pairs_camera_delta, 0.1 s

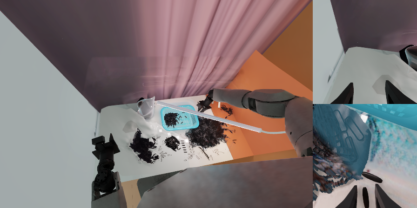R 400 70 1014, -31 74 60, -50 -66 56, 22. L -256 173 576, -32 -55 77, 94 -29 18, 39. Base. Head -26 58. Camera 914, 1 -52 -85

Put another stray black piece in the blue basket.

R: position x=+1 y=+0 z=+0 rotation rx=+0.0 ry=+0.1 rz=+0.0 grip=-18 | L: position x=+0 y=+0 z=+0 rotation rx=+0.0 ry=-0.1 rz=+0.0 grip=+1
